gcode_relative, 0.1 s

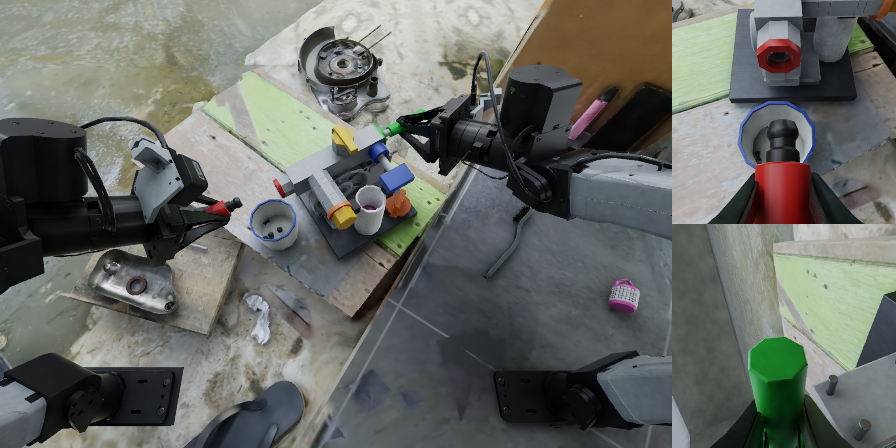R 399 -116 287, 58 72 -38, -33 -22 -92, 18. L 237 165 299, 39 -67 -63, -86 -51 1, 24. Camera 54 0 692, 39 0 -92, 0 -100 0

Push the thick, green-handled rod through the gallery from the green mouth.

T1 G91 G1 X2.2 Y-3.2 Z0.1 A0.0 B0.0 C0.0 S0.0
T2 G91 G1 X0.0 Y0.0 Z0.0 A0.0 B0.0 C0.0 S0.0
